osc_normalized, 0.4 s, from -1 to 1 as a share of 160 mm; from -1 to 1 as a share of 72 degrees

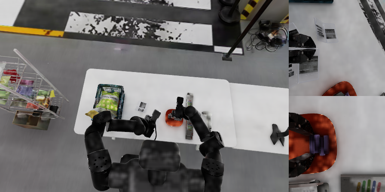R 437 -173 15, 7 -1 -100, -13 -99 0, 48. L 412 40 78, 57 3 -82, -33 -91 -26, 2. Camera 36 59 1457, 37 2 -93, 8 -100 1

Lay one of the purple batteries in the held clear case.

[-0.042, 0.053, 0.245, 0.050, 0.030, -0.114, 0.09, 0.000, 0.000, 0.000, 0.000, 0.000, 0.000, 1.00]
